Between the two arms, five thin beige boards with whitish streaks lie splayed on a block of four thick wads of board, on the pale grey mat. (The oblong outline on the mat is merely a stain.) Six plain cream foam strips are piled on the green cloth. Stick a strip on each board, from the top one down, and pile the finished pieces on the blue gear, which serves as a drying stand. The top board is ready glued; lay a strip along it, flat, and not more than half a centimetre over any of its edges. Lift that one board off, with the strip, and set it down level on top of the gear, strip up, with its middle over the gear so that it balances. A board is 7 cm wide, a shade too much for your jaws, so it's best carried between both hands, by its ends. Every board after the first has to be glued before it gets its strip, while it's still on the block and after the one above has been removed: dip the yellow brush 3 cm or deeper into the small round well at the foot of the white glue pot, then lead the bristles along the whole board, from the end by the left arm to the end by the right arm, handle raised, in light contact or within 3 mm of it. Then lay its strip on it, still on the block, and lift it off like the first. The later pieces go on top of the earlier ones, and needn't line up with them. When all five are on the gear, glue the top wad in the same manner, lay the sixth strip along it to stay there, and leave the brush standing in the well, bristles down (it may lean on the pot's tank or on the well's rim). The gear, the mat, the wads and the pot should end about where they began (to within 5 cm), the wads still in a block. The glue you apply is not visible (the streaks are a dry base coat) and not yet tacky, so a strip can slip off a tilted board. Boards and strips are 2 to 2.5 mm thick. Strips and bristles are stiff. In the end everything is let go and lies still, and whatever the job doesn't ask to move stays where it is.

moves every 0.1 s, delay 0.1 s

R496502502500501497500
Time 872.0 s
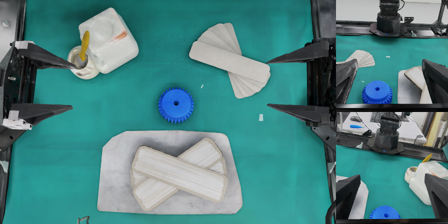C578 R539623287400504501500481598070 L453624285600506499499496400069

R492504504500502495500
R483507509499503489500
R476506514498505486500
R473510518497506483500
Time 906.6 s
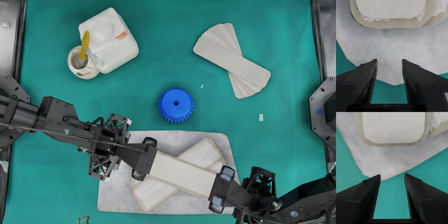C578 R539689233485599506535499594025 L465692261512599495467499406025

R492504503 L507495494
R490503503 L508496493
R491502503 L506495494
R493501502 L504493494499501498500
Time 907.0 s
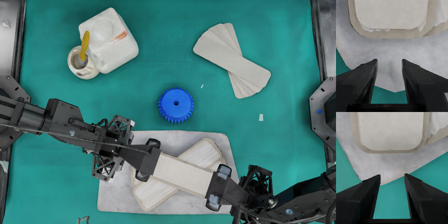C578 R537690234486599507535499594025 L466694261512599495467499406025

R495500500 L503492495
R496500500 L503491495499501497500
R496500500 L503491496499501497500
R496500500 L503491496
R496500500 L502491496
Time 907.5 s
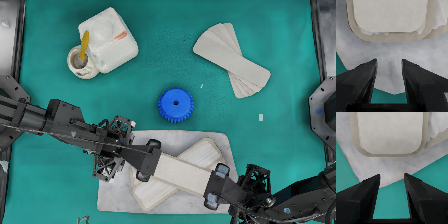C578 R537690235486599507535499594025 L466694261512599495467499406025

R497500500 L502492497
L502495498
L501497499
hold
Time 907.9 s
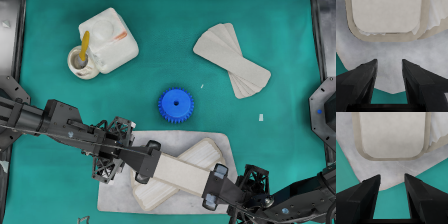C578 R536690234485599507535499594025 L467692260514599494466499406025

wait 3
R499500501 L502500500
R497500502 L504500499
R493500504 L507500498
R490500505 L509502497
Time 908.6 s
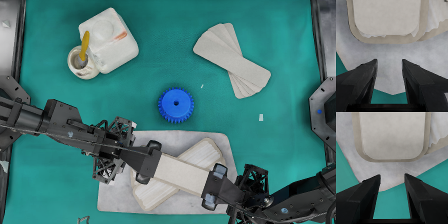C578 R535690235485599507534499594025 L468691259515599494466499406025

R489500505 L510504497
R489499505 L510505497
R490499504 L510505496
R490499504 L510505496
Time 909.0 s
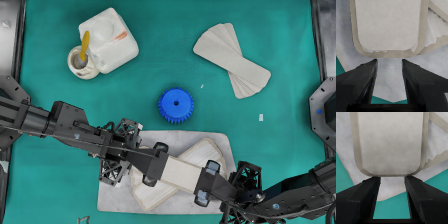C578 R532690237486599507534498594025 L472690258515599494466499406025

R491500505 L509505497
R490499505 L510504496
R490499505 L509503496
R490500506 L509504496
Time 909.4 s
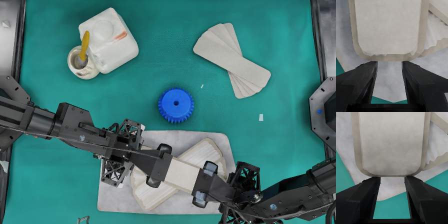C578 R532690236487599507534498594025 L472691258512599495466499406025

R489498506 L509502496
R490498506 L509501496
R490493506499501503500 L509498496
R490489507 L509493496
R489485507500502503500 L509489496
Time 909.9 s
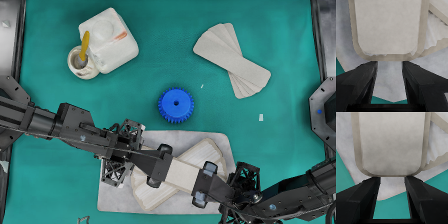C578 R532690236488599507533498594025 L472690258512599495466499406025

R489481507499502503500 L510486497
R488480506499502503500 L509485497
R488480506499502504500 L509485497499500497500
R487484506498502504500 L509487497499500497500
